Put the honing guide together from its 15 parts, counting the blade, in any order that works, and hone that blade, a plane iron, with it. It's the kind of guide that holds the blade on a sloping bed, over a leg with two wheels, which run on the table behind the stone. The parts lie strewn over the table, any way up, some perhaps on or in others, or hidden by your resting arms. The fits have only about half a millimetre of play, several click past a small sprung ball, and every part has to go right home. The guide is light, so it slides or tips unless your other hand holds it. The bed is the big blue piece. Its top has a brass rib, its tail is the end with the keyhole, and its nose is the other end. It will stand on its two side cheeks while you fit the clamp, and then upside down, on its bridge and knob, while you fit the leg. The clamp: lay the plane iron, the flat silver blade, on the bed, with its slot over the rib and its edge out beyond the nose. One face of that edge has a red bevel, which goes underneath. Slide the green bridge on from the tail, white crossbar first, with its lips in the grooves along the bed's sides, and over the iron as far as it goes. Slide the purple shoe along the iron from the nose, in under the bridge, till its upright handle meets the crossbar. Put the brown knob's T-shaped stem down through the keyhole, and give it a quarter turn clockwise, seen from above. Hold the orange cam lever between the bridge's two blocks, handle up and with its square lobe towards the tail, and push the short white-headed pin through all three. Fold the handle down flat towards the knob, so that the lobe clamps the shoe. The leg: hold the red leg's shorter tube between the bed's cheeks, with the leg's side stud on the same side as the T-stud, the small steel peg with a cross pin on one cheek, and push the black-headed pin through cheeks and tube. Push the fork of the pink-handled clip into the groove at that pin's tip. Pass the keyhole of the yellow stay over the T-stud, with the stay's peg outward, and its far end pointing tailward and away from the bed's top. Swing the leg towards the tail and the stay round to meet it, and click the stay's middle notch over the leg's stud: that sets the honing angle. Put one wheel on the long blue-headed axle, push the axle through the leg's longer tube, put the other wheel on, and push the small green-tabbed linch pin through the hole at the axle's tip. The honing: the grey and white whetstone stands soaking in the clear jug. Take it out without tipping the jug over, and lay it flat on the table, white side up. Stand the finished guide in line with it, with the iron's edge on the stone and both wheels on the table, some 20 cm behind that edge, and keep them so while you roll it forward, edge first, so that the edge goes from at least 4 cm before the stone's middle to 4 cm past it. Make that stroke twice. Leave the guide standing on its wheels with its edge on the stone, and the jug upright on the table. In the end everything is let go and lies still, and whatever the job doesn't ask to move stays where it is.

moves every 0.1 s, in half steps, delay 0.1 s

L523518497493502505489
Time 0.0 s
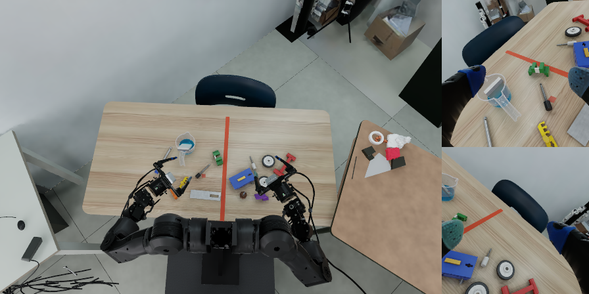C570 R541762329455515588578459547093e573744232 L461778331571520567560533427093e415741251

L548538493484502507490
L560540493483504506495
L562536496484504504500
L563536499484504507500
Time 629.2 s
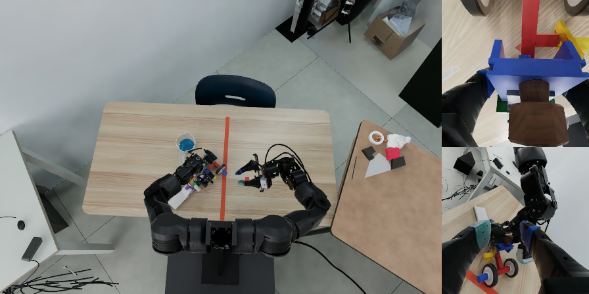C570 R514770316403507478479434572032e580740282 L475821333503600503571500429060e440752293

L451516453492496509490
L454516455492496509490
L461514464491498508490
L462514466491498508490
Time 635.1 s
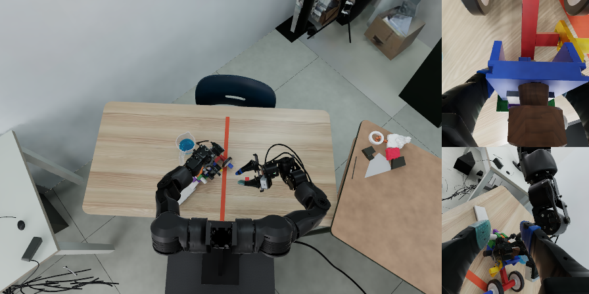C570 R514770316403507478479434572032e580740282 L482820341501600502571501429060e451751300

L457512462
L457512462
L457514459
L456514456
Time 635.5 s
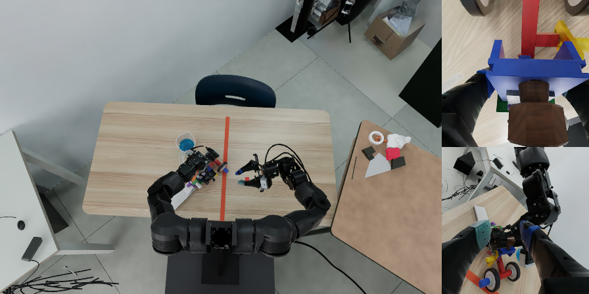C570 R514770316403507478479434572032e580740282 L477821336502600503570501429060e443752295

L454512452494498503490
L450512450493498505490
L462512462494498506490
L464512463494496506490
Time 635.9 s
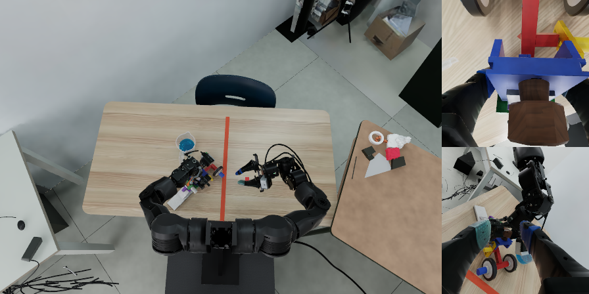C570 R514770316403507478479434572032e580740282 L472821331503600504570500429060e436752291

L465510461494496503490
L462510462493498505490
L470510471494498506490
L474510473494498506490
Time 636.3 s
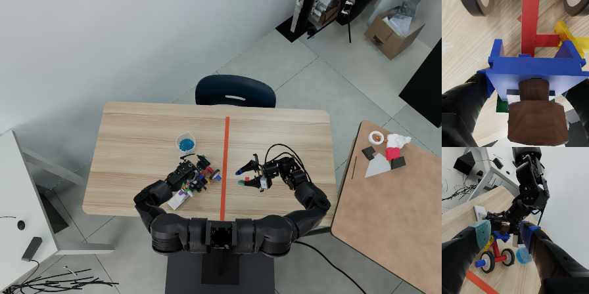C570 R514770316403507478479434572032e580740282 L468821327504600504571500429060e432751288

L474510473494498506490
L474510473493498505490
L474508473494498503490
L473508471495498504490
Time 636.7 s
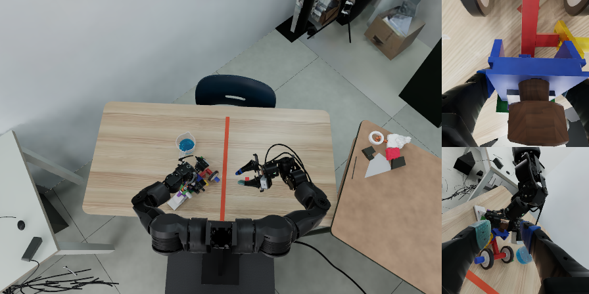C570 R514770316403507478479434572032e580740282 L467821325504600504571500429060e430751286

L472506472494498506490
L480506479494498506490
L484508484495498504490
L487506486495498504490
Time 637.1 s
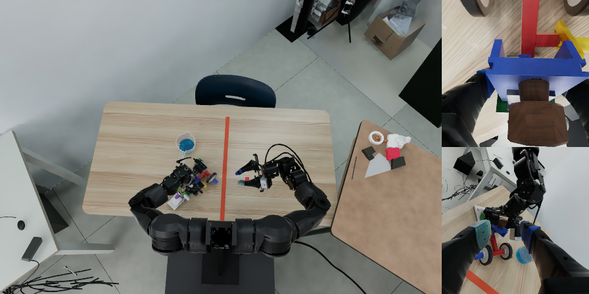C570 R514770316403507478479434572032e580740282 L465821323503600503571500429060e428750285

L487506486495498504490
L500500500500500500490
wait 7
L500500500500500500520
L498500499500500500520
